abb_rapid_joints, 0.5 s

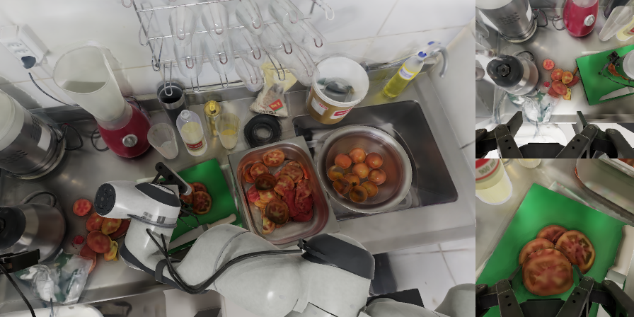R joints 65 58 -14 -68 -7 113 111, 459 243 272, 16 -33 -93, -79 -61 9, 79. L joints 28 -39 14 -151 0 124 40, 313 552 567, 26 -1 -97, 0 -100 1, 88. Camera 222 97 1207, 35 -5 -94, -16 -99 0
T_ROB_R: MoveAbsJ [65.2,57.9,-13.6,-67.6,-6.7,113.3,111.3], vmax, fine, tool0;
T_ROB_R: g_MoveTo 79.0;
T_ROB_L: MoveAbsJ [27.6,-39.4,14.3,-151.1,-0.1,123.6,39.6], vmax, fine, tool0;
T_ROB_L: g_MoveTo 87.8;

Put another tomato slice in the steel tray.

T_ROB_R: MoveAbsJ [65.3,38.2,-15.5,-89.0,-10.0,115.9,108.7], vmax, fine, tool0;
T_ROB_R: g_MoveTo 78.5;
T_ROB_L: g_MoveTo 87.3;
